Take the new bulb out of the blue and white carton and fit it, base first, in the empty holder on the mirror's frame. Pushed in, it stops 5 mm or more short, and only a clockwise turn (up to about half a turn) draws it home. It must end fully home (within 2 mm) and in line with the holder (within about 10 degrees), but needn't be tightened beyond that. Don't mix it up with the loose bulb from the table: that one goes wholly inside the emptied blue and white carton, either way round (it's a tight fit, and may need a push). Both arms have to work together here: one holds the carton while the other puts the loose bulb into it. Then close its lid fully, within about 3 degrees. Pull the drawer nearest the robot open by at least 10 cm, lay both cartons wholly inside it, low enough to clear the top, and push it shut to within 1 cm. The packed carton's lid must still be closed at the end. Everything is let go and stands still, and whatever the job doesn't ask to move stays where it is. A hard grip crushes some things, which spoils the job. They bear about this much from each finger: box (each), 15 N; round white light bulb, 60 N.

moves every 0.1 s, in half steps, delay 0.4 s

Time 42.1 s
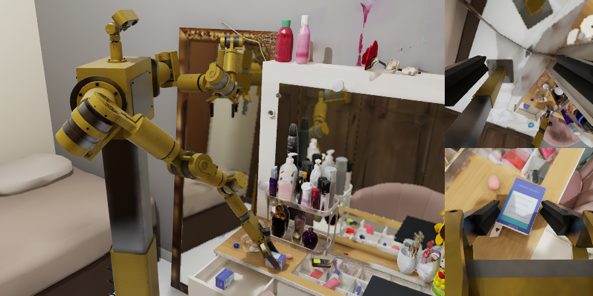C520 R556745585556583494489500401064e467625549 L500641735499600501600501491092e506589685

R500500500500500500494
R500500500500500500494
R500500500500500500494
R500500500500500500494
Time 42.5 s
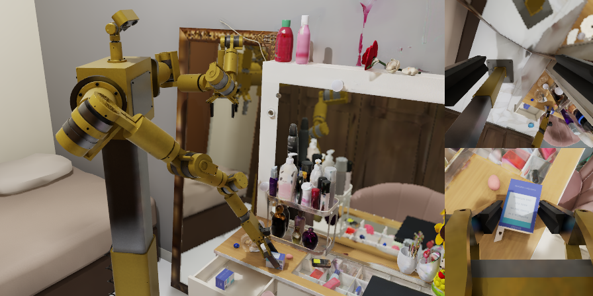C520 R556745585556583494489500401055e467625549 L500641735499600501600501491092e506589685

R500500500500500500494
hold
hold
hold
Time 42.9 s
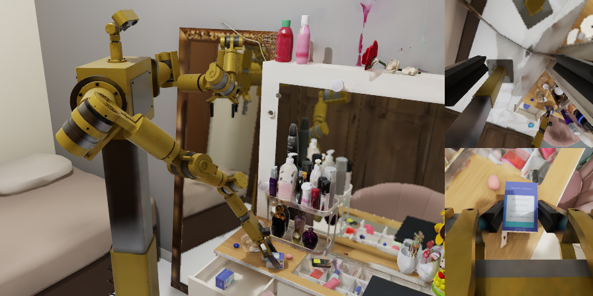C520 R556745585556583494489500401047e467625549 L500641735499600501600501491092e506589685

R500500500500500500507
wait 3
R498488500
R496476500
R500466500e504542435
R497474494
R495478494
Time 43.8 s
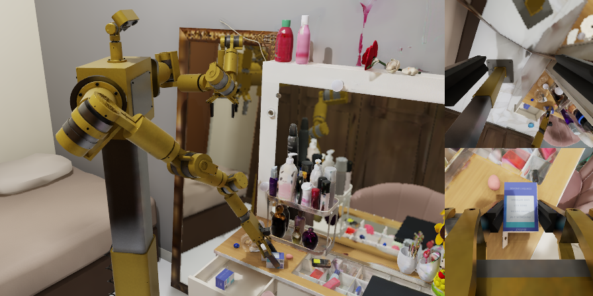C520 R555745585556583494488500401046e467625548 L500641735499600501600501491092e506589685

R498484498
R498482500
R496476498
R498472500
